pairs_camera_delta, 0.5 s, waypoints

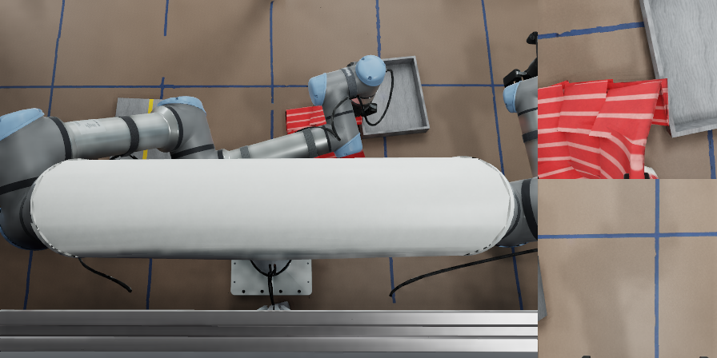R 768 -269 1454, -1 30 95, 100 2 0, 89. L 260 -199 1501, 1 25 97, 99 10 -4, 12. Camera 1602, -1 -24 -97

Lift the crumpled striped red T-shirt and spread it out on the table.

L: position x=-65 y=-7 z=-36 rotation rx=+0.0 ry=-0.7 rz=-3.4 grip=-12
